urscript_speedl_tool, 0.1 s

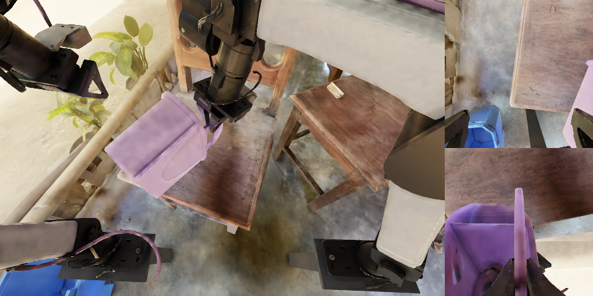R -29 321 248, -29 95 -10, 72 15 -68, 8. L -294 259 298, 8 94 32, 97 0 -24, 80. Camera 1034, -2 86 51, 100 2 0

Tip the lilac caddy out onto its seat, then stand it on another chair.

speedl(in_tool([0.016, -0.050, 0.025, 0.17, -0.58, 0.03]), a=5) # right
rq_move(255) # right
speedl(in_tool([0.000, 0.000, 0.000, 0.00, 0.00, 0.00]), a=5) # left
rq_move(26) # left
